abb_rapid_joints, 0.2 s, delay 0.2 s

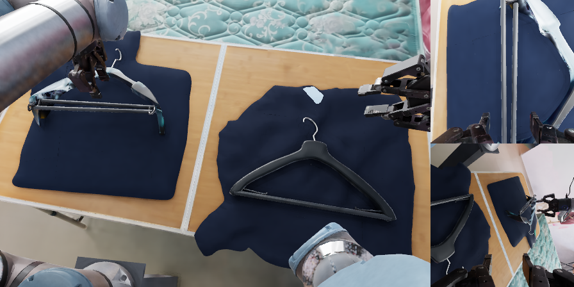R joints 44 -107 121 -70 -47 -30, 386 -224 301, 21 77 -61, 39 50 77, 44. L joints 84 -80 107 -104 -93 85, 469 351 168, -23 -4 -97, 97 1 -23, 57. Camera 77 -2 782, 39 8 -92, 10 -99 -5
T_ROB_R: MoveAbsJ [44.3,-106.8,121.1,-69.7,-47.0,-29.8], vmax, fine, tool0;
T_ROB_R: g_MoveTo 43.8;
T_ROB_L: MoveAbsJ [84.3,-80.5,107.2,-104.0,-93.0,84.8], vmax, fine, tool0;
T_ROB_L: g_MoveTo 56.6;

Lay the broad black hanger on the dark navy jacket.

T_ROB_L: MoveAbsJ [84.1,-84.6,95.8,-88.6,-93.0,84.6], vmax, fine, tool0;
T_ROB_L: g_MoveTo 56.7;
